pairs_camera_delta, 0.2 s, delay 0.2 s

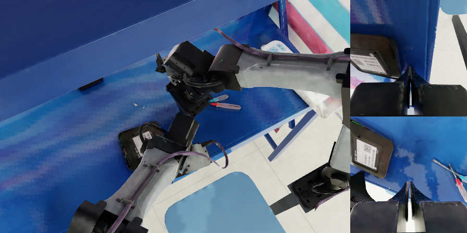R 24 -5 844, -42 29 86, 66 -56 50, 3. L -60 145 839, -8 23 97, 33 92 -19, 0. Camera 841, 0 -42 -91

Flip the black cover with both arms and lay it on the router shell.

R: position x=-16 y=+24 z=+4 rotation rx=-10.3 ry=+19.2 rz=+10.2 grip=-3 | L: position x=+0 y=+0 z=+0
